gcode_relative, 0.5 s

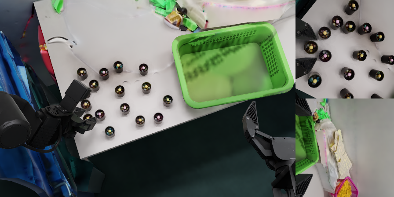R 473 -234 351, 95 11 -29, 12 -99 1, 108. L 418 242 68, 38 -17 -91, -44 -90 -1, 37. Camera 206 11 1015, 31 6 -95, 19 -98 0

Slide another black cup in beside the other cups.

T2 G91 G1 X-14.4 Y-38.4 Z-3.2 A-0.2 B0.2 C-12.1 S38.1
